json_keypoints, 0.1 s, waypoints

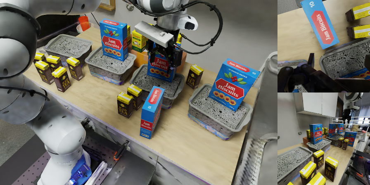R 386 -174 300, -14 1 -99, 29 95 -3, 88. Camera -161 -398 790, 59 34 -73, 52 -85 2
{"arm": {"points": [403.1, -175.3, 418.9, 369.9, -225.8, 301.9, 401.9, -122.3, 298.3]}}

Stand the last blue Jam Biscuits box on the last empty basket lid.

{"arm": {"points": [352.3, -185.6, 388.3, 338.3, -240.7, 269.5, 335.7, -132.4, 269.0]}}
